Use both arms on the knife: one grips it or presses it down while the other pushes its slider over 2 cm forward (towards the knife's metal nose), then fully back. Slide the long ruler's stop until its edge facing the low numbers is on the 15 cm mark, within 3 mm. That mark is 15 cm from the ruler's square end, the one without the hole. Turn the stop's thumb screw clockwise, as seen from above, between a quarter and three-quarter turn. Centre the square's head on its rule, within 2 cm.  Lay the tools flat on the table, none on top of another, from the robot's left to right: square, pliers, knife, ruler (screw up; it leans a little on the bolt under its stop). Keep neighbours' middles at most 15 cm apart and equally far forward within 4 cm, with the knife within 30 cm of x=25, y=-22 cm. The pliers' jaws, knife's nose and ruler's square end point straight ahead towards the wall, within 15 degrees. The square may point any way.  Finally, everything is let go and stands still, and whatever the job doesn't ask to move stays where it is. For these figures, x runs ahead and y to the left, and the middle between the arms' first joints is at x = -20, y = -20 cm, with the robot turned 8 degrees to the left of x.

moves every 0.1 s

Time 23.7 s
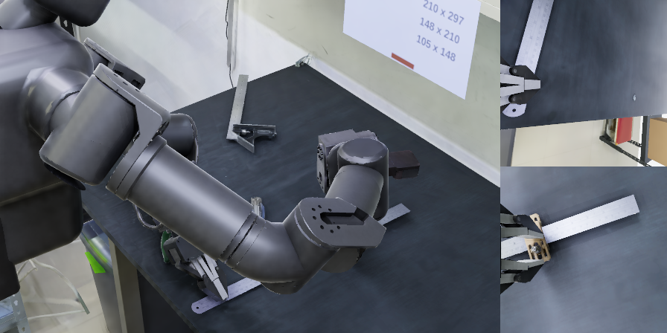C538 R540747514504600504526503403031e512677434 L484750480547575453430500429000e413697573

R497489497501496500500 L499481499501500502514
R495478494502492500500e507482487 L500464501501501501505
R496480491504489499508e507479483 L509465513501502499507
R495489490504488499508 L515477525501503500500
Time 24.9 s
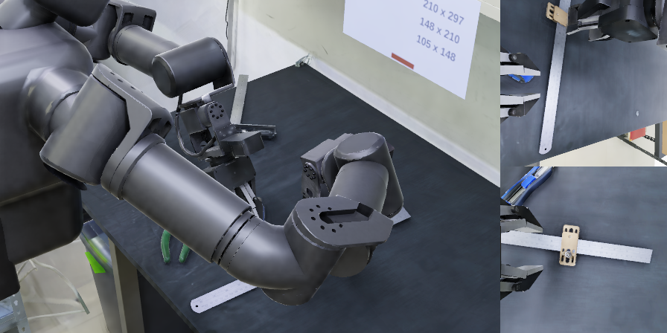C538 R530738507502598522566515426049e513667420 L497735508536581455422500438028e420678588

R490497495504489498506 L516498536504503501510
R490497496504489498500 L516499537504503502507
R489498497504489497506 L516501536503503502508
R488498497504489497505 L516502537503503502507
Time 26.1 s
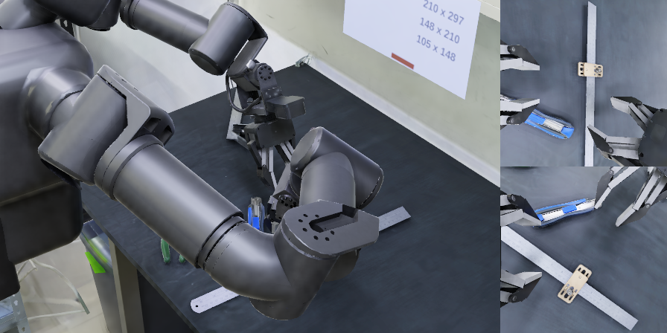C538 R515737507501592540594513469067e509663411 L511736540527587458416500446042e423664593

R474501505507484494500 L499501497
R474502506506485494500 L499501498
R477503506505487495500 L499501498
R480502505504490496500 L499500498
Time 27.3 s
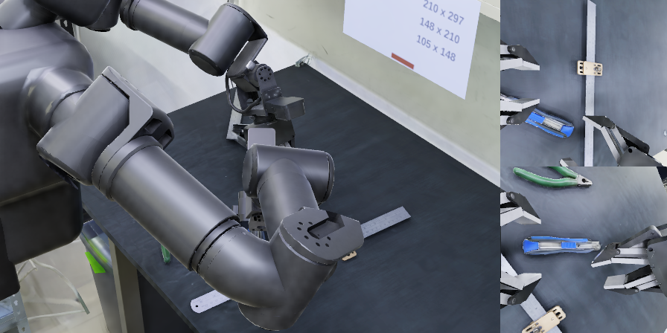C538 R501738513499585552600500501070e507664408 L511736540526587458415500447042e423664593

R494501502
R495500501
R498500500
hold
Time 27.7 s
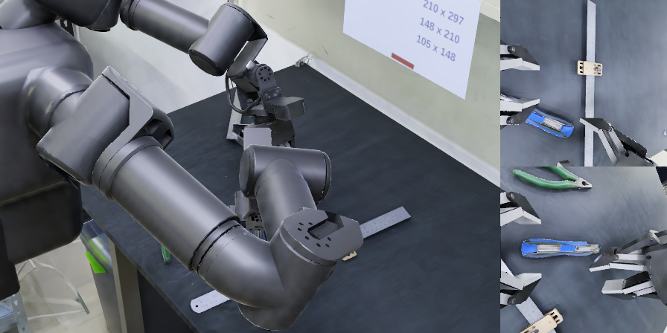C538 R500738514499585553600500502070e507664408 L511736540526587458415500447042e423664593

hold
R499510504507500500489
R498520509513500500489
R495527501508500502489
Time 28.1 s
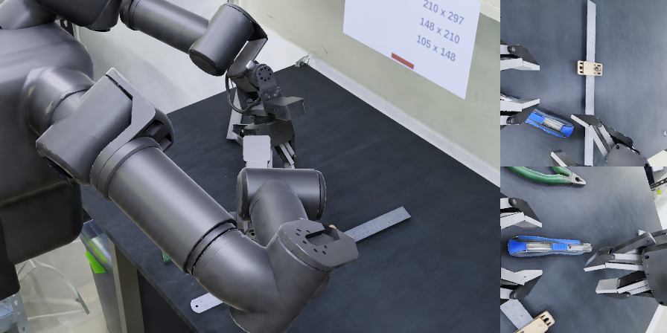C538 R500742517500578562600498502060e505665406 L511736540526587458415500447042e423664593

R496525498504500502495
R499521499
R498519498
R499512500
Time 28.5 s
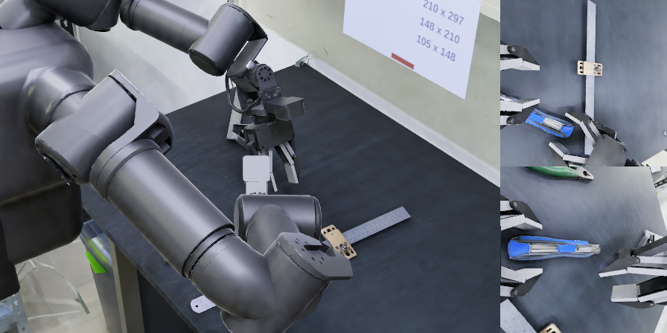C538 R499750517499577564600499502057e504668405 L511736540526587458415500447042e423664593

R499505500500500501464
R500501500500500500464
R500500500500500500473
R500500500500500500486
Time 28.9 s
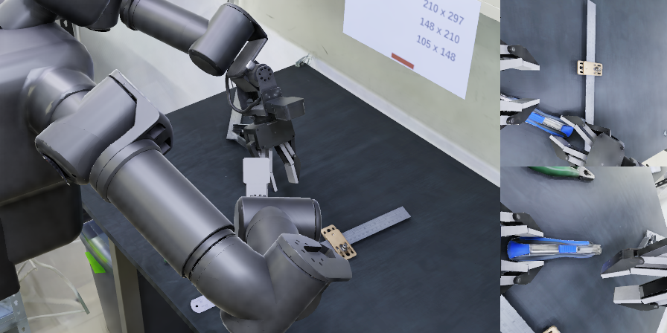C538 R499751517499576564600500502035e504669406 L511736540526587458415500447042e423664593

R500501500500500500486
R500501500500500500486
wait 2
R500490499
R500480499
R503482502
R504491503
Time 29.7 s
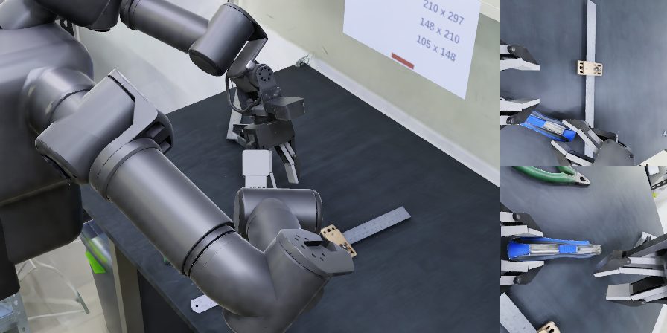C538 R499747516498577564600500503035e504667405 L511736540526587458415500447042e423664593

R502498501
R501498501
R501498501
R501498501
R501498501
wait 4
R500500501500507500490
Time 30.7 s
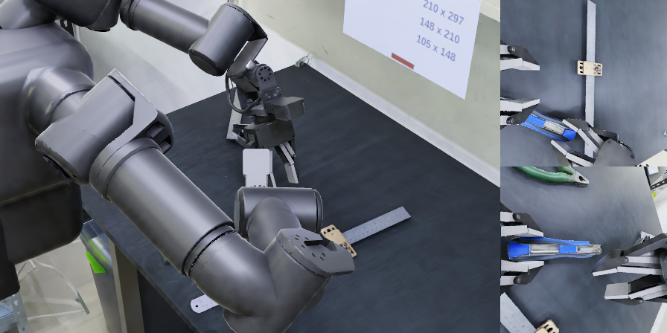C538 R500746517500577564600499500035e504667405 L511736540526587458415500447042e423664593

R500500502500515500490
R496501503500517501490
R495500504500517501490
R496500504500517501490
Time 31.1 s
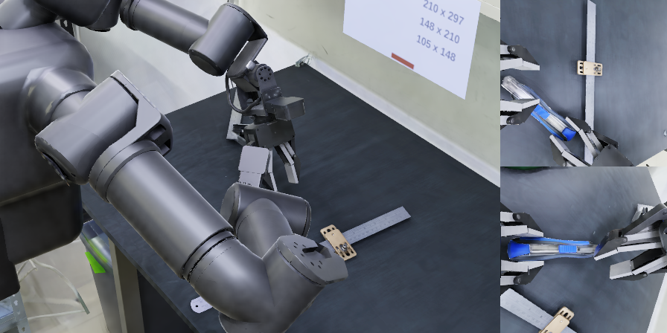C538 R500746517517577562597499475035e503671406 L511736540526587458415500447042e423664593

R495500505501517501490
R495501504501517501490
R494501504500517501490
R495501504500517501490
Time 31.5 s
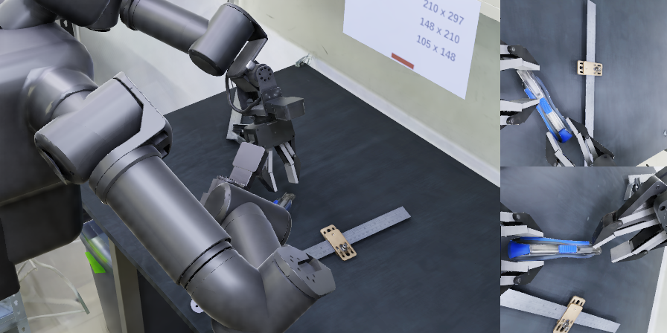C538 R500746518532577555587498451035e500678409 L511736540526587458415500447042e423664593

R495500505501517501490e485526507
R495501503501517501490e483528507
R495502503501518502490
R496502503500517502490
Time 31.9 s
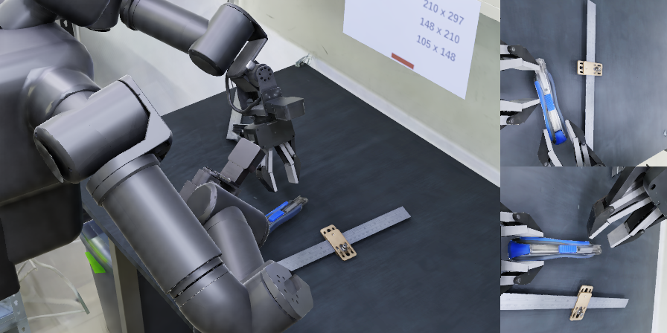C538 R500746519545577546572499430035e494688412 L511736540526587458415500447042e423664592

R496502504500517501490
R497503504500515501490 L500504491
R496504503500512501490 L499508483
R497504502500509500490 L498508480
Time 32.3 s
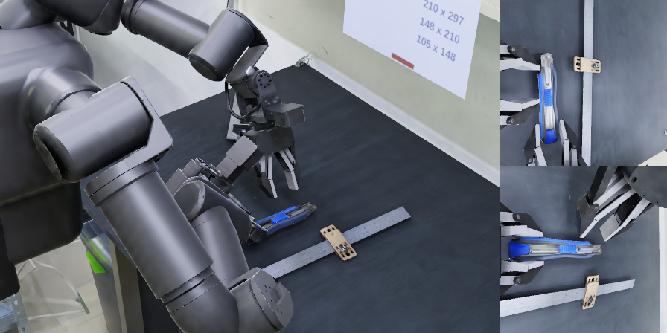C538 R499746520553577536557499418035e489695417 L511738536527587458415500447042e424665591

R497503501501505500490e487511503 L499505489
R497506500e488508499 L500503492
R498508500 L500504492
R499508500 L499504491
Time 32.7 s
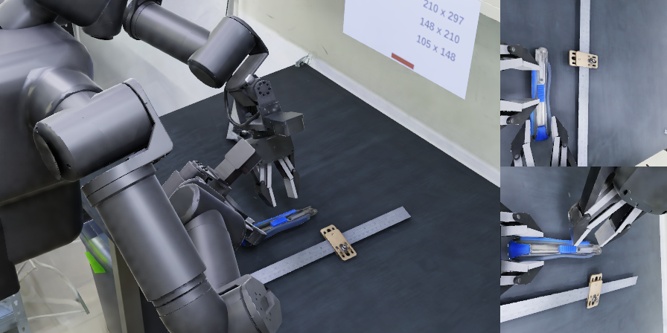C538 R499748520554576534554499416035e486698418 L510740532526587458415500447042e425667590

R499506501 L499503492
R499505501 L500502494
R498505501500501501490 L500502494
R497506500e491506500 L500502495
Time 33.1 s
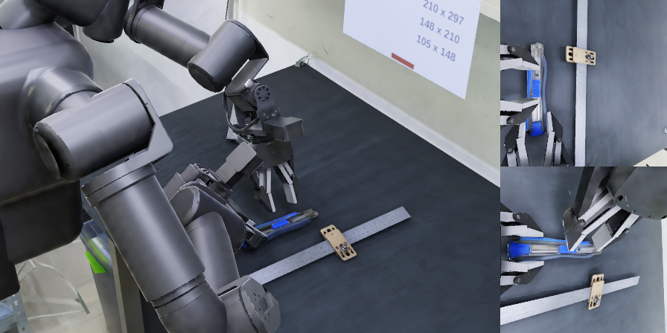C538 R499750520555577534553500415035e485699418 L510741529526587458415500447042e426668589

R497505500e490506499 L500503495
R498505500 L500502495
R499503501 L500501498
R499502500
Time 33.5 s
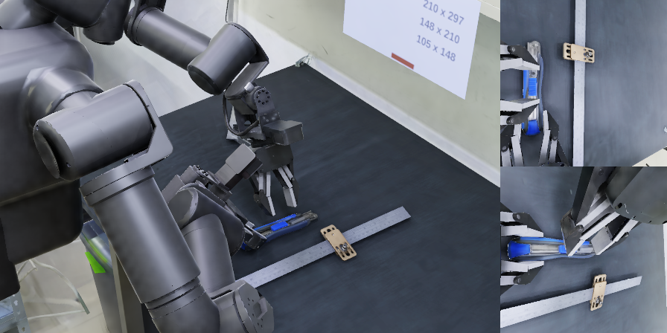C538 R499751521555577534553500415035e483700418 L510741528526587458415500447042e426669588

R499502500
R499502500
R499502500
R499502500
R499502500
R499502500
R499502499 L501510494
R499502499 L503519488
R499501499 L500516488
R499501500 L499512495
